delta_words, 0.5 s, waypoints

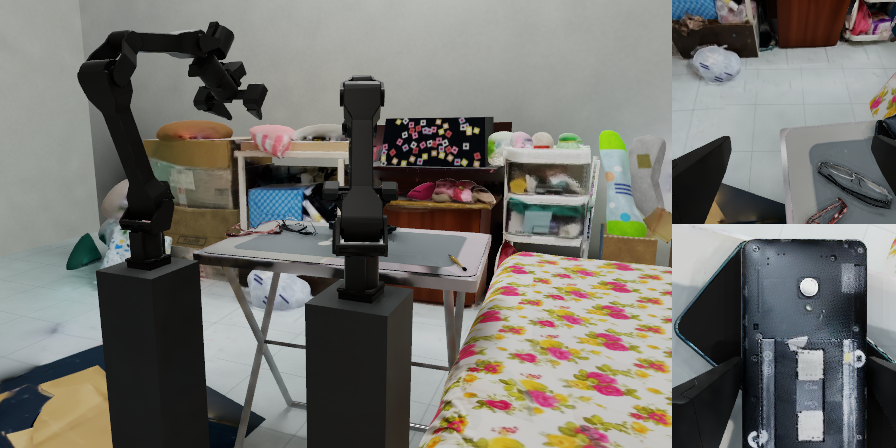R 62 255 1344, 2 95 31, 100 0 -8, 72. L -231 2 1361, 33 62 71, 91 -1 -42, 86. Camera 294, 0 20 98, 100 0 0

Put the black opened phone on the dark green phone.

R down 4 tipaway 0 open 14 L right 0 open 1
